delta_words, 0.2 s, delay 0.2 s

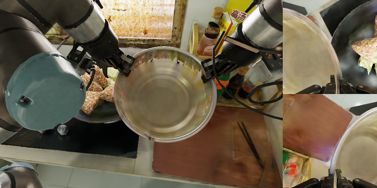R 163 376 313, -28 94 19, -92 -20 -33, 7. L -68 364 340, 28 94 19, -82 13 56, 8. Camera 762, -5 82 58, 100 6 0

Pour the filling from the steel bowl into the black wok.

R right 14 down 21 near 4 tipnear 7 ccw 4 tipright 1 close 7 L right 13 down 25 near 18 tipnear 7 ccw 4 tipright 1 close 8
